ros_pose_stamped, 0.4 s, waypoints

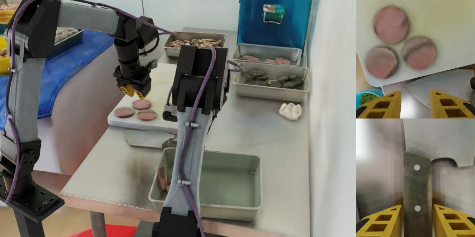R 377 6 24, -16 41 -90, 95 31 -3, 28. L 405 196 115, 26 4 -97, 14 -99 -1, 26. Camera -421 -526 687, 70 49 -52, 57 -82 0
right_pose: {position: {x: 0.3768, y: 0.0063, z: 0.0238}, orientation: {x: -0.577, y: -0.786, z: -0.119, w: 0.190}}
right_gripper: {position: 0.0279}
left_pose: {position: {x: 0.4051, y: 0.1965, z: 0.1150}, orientation: {x: -0.989, y: -0.068, z: -0.130, w: 0.013}}
left_gripper: {position: 0.0264}

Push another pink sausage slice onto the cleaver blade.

right_pose: {position: {x: 0.3758, y: 0.0179, z: 0.0263}, orientation: {x: -0.569, y: -0.784, z: -0.135, w: 0.211}}
right_gripper: {position: 0.0000}
left_gripper: {position: 0.0246}
